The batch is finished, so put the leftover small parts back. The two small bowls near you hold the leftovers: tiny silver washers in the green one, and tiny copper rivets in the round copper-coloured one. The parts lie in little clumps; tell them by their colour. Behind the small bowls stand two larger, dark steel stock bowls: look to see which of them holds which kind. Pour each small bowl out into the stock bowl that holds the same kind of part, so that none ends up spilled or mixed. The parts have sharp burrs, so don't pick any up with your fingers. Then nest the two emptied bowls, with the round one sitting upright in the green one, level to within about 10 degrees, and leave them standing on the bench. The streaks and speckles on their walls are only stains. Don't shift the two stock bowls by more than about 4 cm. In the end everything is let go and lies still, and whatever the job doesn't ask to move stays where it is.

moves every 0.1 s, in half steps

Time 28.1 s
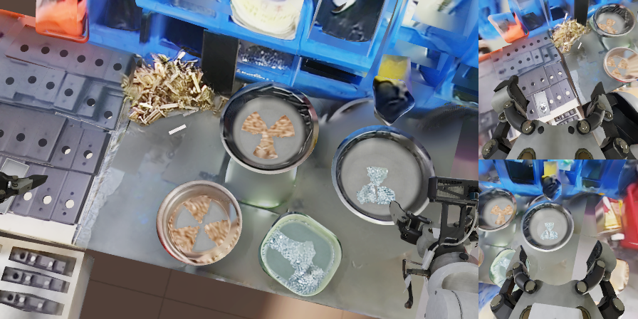C572 R580712299508562578599501489121e561703178 L408703318548559565580502440121e399689205

R479510480492506510480
R456522463486512518480
R458516471489508515487
R458518469488508517478
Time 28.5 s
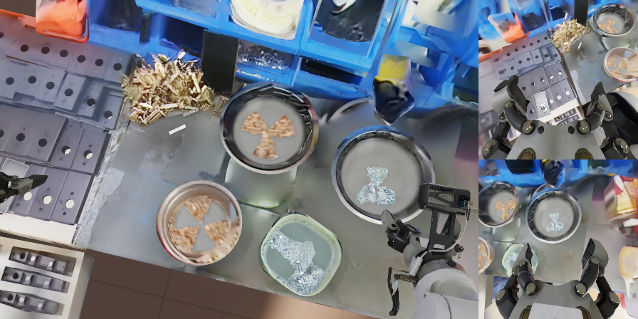C572 R574716293506569572598509482097e557703176 L408703318548559565580502440121e399689205

R454524461484512520480
R458520471489508515488
R458520471490508517478
R452526460484512520480e481496482
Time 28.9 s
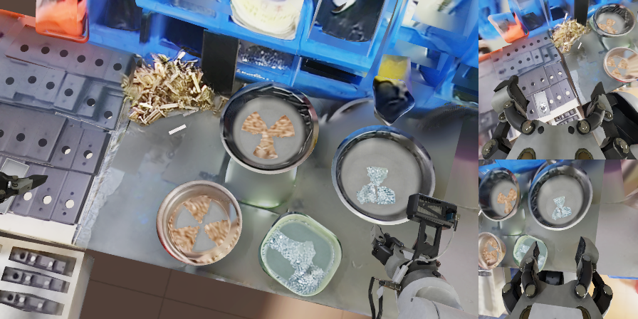C572 R566721286503577564594520473069e551703174 L408703318548559565580502440121e399689205

R462522470487510515488e490496484
R462524470489508515478
R456530461484512520479
R460524468488508517488
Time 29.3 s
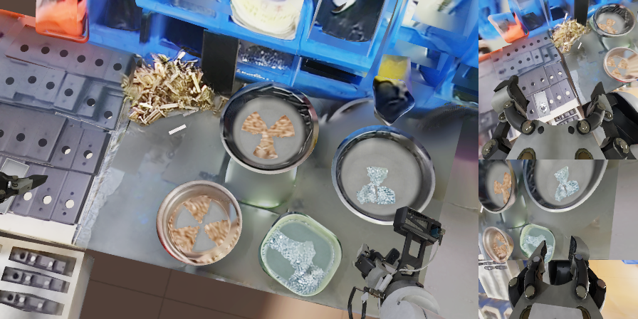C572 R558726279497583556589527464043e547702171 L408703318548559565580502440121e399689205

R465524473489508515486
R465530471488510517487e490496484
R463530472487508515492e494496485
R479518482492504508500
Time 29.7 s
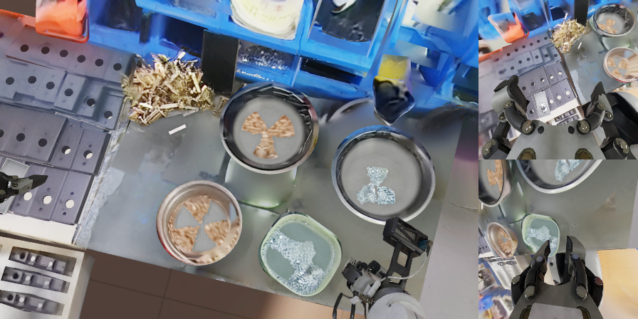C572 R552731274492586550584533456030e544701168 L408703318548559565580502440121e399689205

R485516487494504508500
R485518487494504508500
R484520485494504508500e506498490
R485516487494504508500e512498491
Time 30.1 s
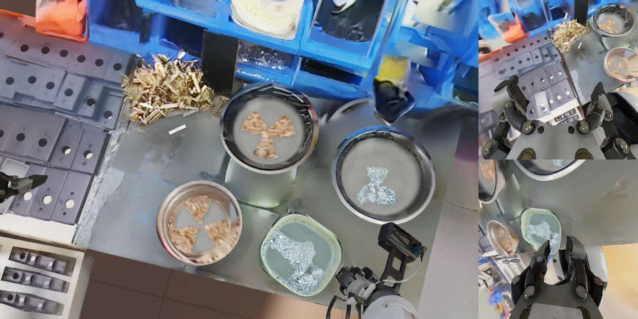C572 R549734272489588547580536452030e544701167 L408703318548559565580502440121e399689205

R491514490495502503500
R492510492497502503500
R492510492497502505500
R490510494497504505500
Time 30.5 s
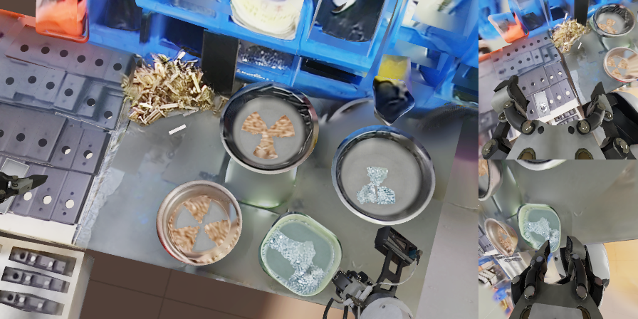C572 R547736270487588545579537450030e544701166 L408703318548559565580502440121e399689205

R492510494497504505500e519500495
R495508495e528502496
R501506498
hold
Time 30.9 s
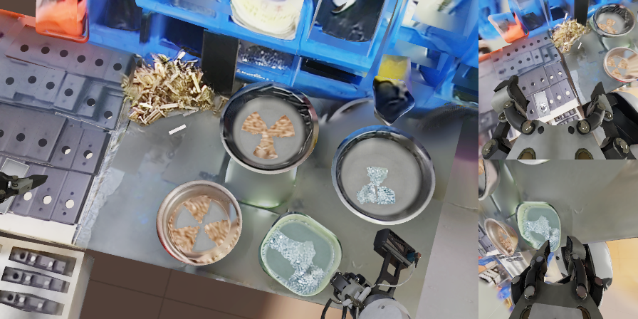C572 R546737269486589544577538449030e547701165 L408703318548559565580502440121e399689205

hold
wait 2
R496522507
R493538512
R488538509
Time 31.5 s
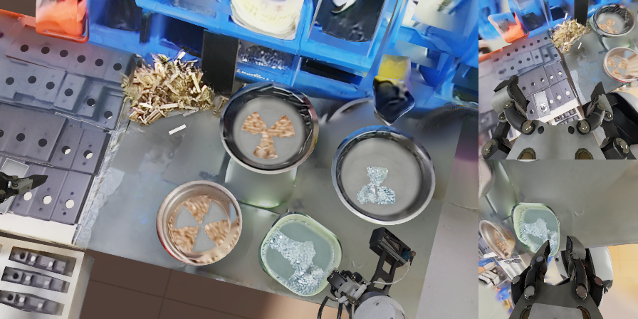C572 R545742271487589544577537449030e546701165 L408703318548559565580502440121e399689205

R490530509e510502506
R489526507e513502503
R495524503
R494518501
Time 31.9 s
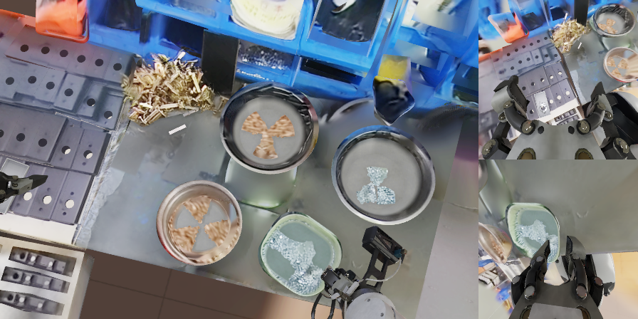C572 R544747272487589544577537449030e547701166 L408703318548559565580502440121e399689205

R496510501
R494508501
R494510501e511502504
R492514502e511502504
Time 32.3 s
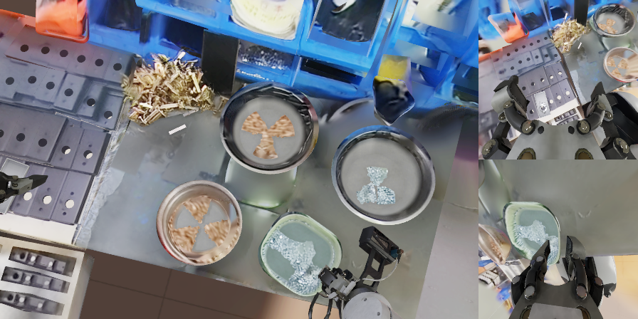C572 R543749272486589544577538449030e548701166 L408703318548559565580502440121e399689205

R499514502
R498510500
R498504500498500500470
R498500500498500500470
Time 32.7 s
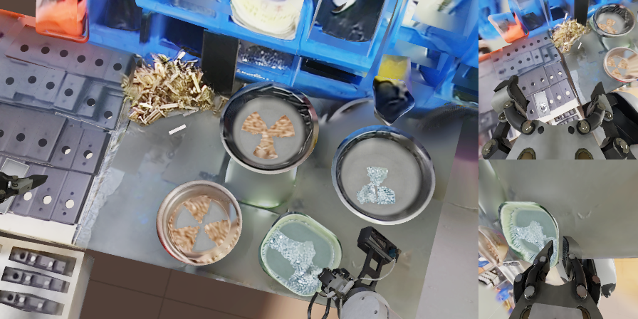C572 R543751272486589544577537448010e549701166 L408703318548559565580502440121e399689205

R499500502500500500483
hold
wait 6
R500484498
R500468498
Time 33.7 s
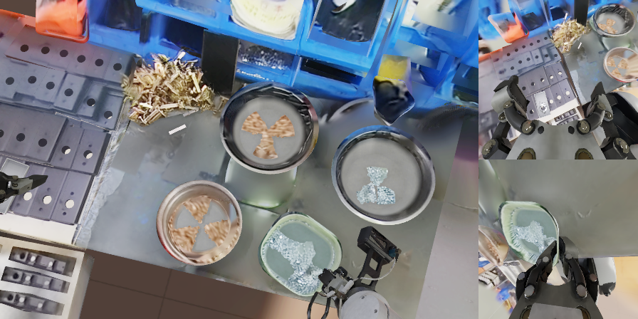C572 R543750272486589543577537448003e549701167 L408703318548559565580502440121e399689205

R499440502
R501424506
R502414508
R501412506
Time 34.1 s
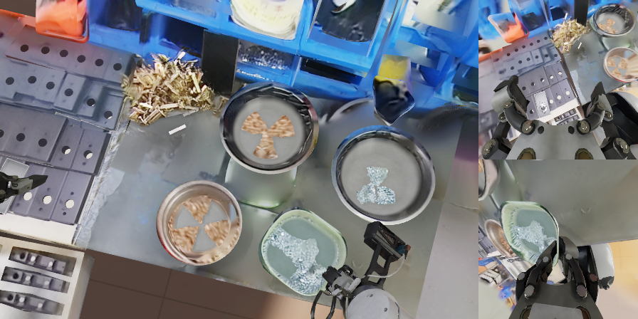C572 R542736272486590542577537447003e551702169 L408703318548559565580502440121e399689205

R502444508
R502478508
hold
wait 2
R523492519503498497497
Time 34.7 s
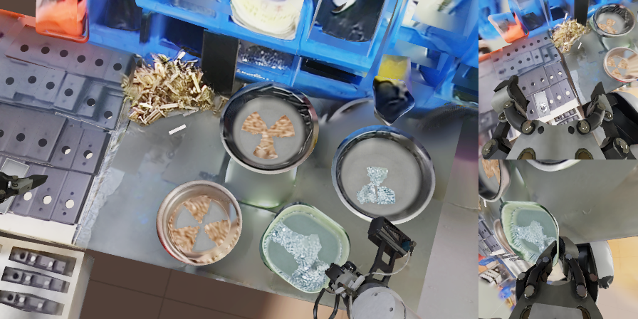C572 R543731273486589544577537449003e554703172 L408703318548559565580502440121e399689205

R544484539505496495497
R546486539504500493497e560502537
R550486540506498488497
R550482546506496488497
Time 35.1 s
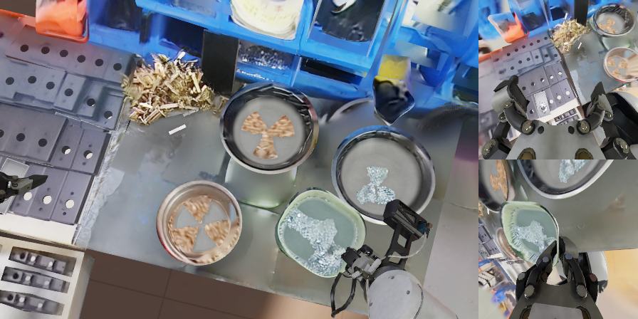C572 R551729281489588546580535452003e562703179 L408703318548559565580502440121e399689205

R557478552507498488497
R541486536506498490497e521498528
R539486536508498490497
R547482544509496488497
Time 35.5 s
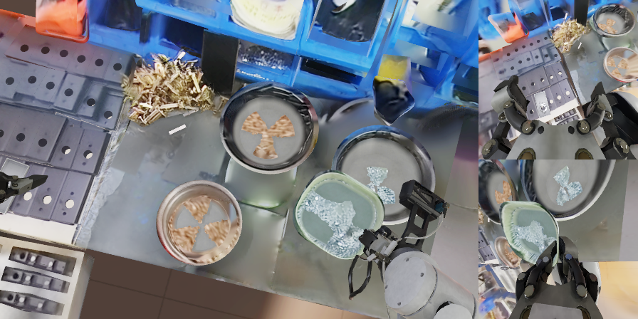C572 R560726289495586550584531455003e568702185 L408703318548559565580502440121e399689205

R557476550511496485497
R539482534508498490497e542488523
R539482534507496488497e548486522
R549480544510492479497
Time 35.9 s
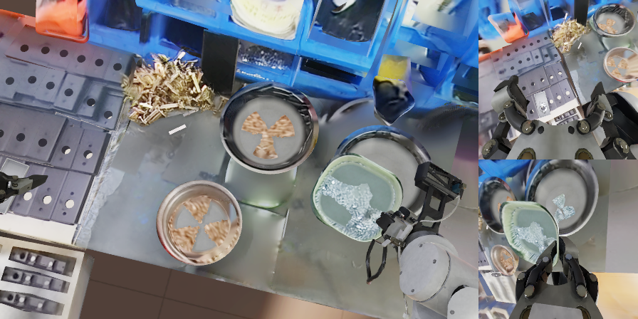C572 R568722297501584555588526460003e575701190 L408703318548559565580502440121e399689205

R557474552513494478497
R536482533507496488497
R536482533509496486497e540484511
R545478543513494478497e544480512
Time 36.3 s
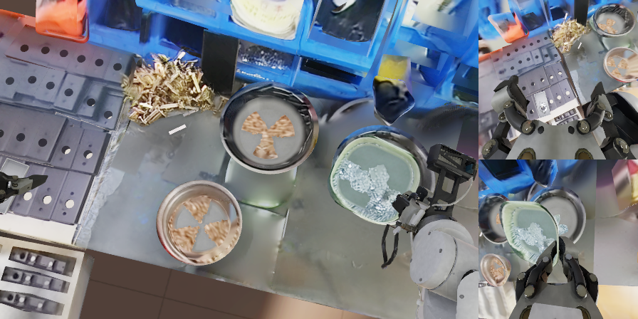C572 R576718305508578561592518465003e581698193 L408703318548559565580502440121e399689205

R548478538513494478497
R542478537515492476497
R543476541518490471497
R535476535519490469497
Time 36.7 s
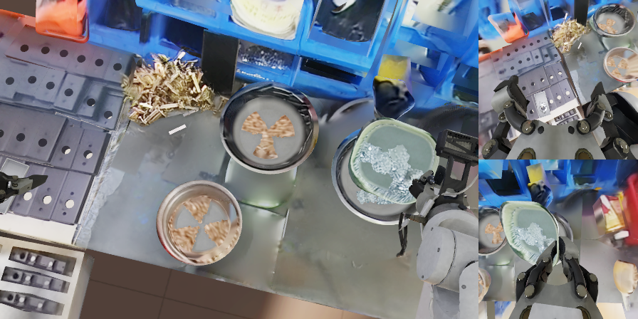C572 R585713313518568571596503473003e585696194 L408703318548559565580502440121e399689205

R527478527519490467497
R514484517519488467497
R511486512519488469497
R509488510517488469497
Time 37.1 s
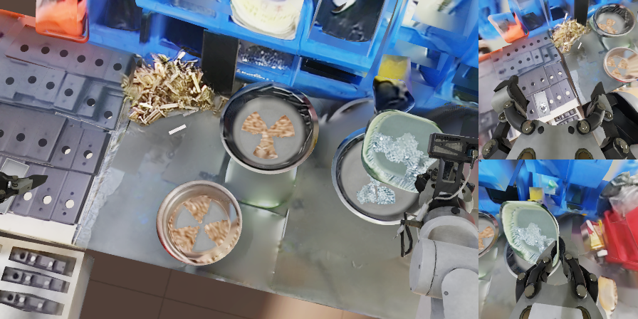C572 R588709318526551582597484480003e588695190 L408703318548559565580502440121e399689205

R509488512517488469497
R504492509519490469497
R501494506519490469497
R497498503517488469497
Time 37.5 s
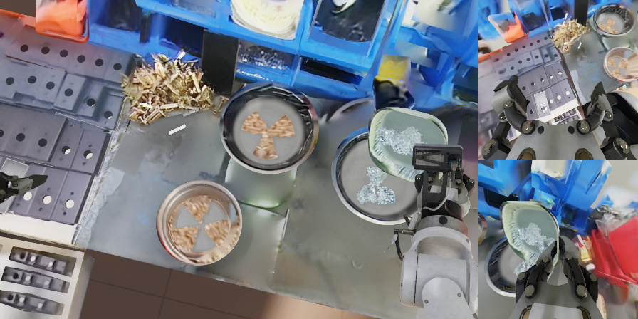C572 R588707320528532590592465484003e590694186 L408703318548559565580502440121e399689205

R497496503517488467497
R494496501517490467497
R494492501517490469497
R495494503517488469497
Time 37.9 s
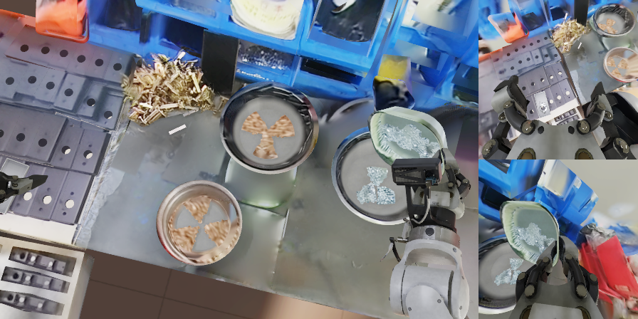C572 R587705321526513596583446485003e591693184 L408703318548559565580502440121e399689205

R497494503519488469497
R488498493519490469497
R480500484519490469497
R473504482517488469497
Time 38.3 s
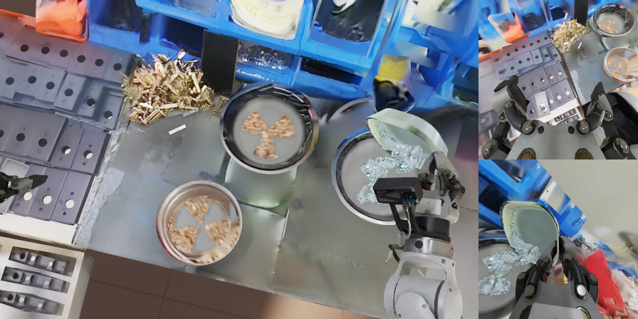C572 R583703319518492598570431482003e592692182 L408703318548559565580502440121e399689205

R475504479517488469497
R478508478516490472497
R483512481513492474497
R486510485510494479497
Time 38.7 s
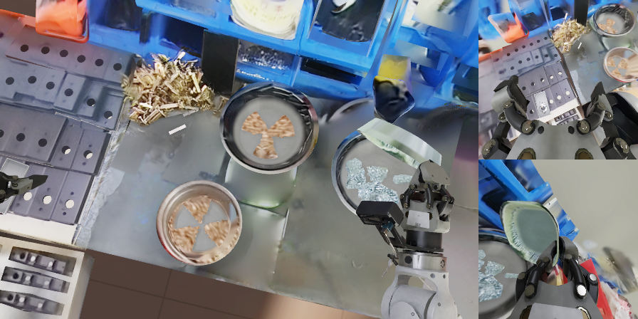C572 R579703315509478597557421477003e593692181 L408703318548559565580502440121e399689205

R494506491504498491497
R494504493504498493497
R492502492507496488497
R492506492506496488497
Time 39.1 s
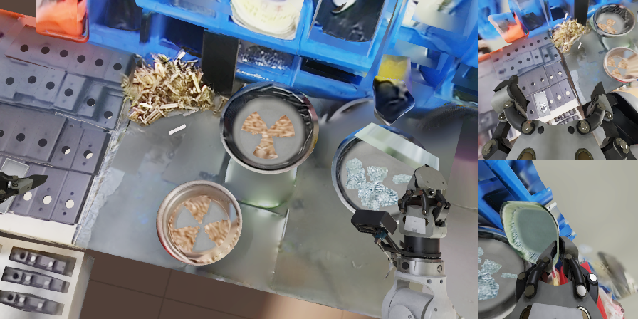C572 R577704314504474596551418475003e592692181 L408703318548559565580502440121e399689205

R492504492506496488497e486508495
R491504490507496488497e484510493
R498506492504498493497
R500504498
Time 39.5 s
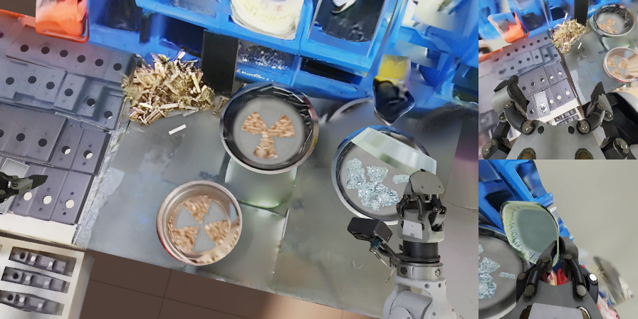C572 R576705312500470595546415473003e591693180 L408703318548559565580502440121e399689205

hold
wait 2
R496488491493506514497
R490480484486510526497
R478476476483508531497
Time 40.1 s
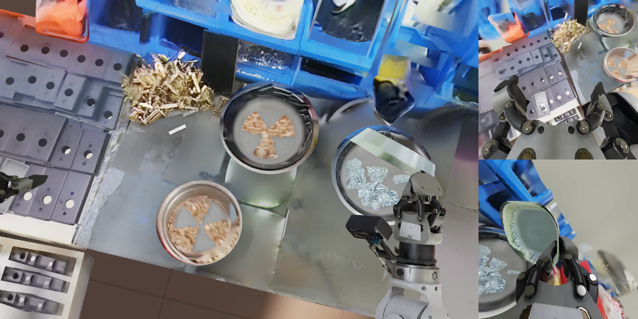C572 R575703310508477597555420477003e590693177 L408703318548559565580502440121e399689205

R480480476483510531497
R480484474483510531497
R480490474481510531497
R478492474483510531497
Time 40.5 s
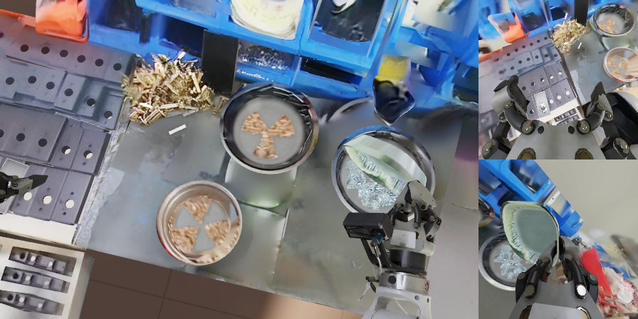C572 R571700306519494598570431482003e589693171 L408703318548559565580502440121e399689205

R476494475483510533497
R475500473481510533497
R475502473483510531497
R475506473483510531497
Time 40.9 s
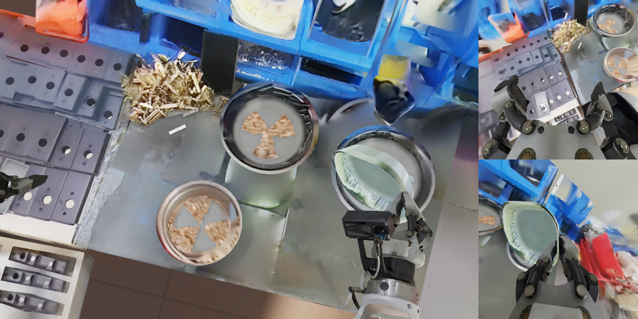C572 R567701300527513596582446484003e584694168 L408703318548559565580502440121e399689205

R475512473481510533497
R473512473483510533497
R473512471483510531497
R472512470483510531497
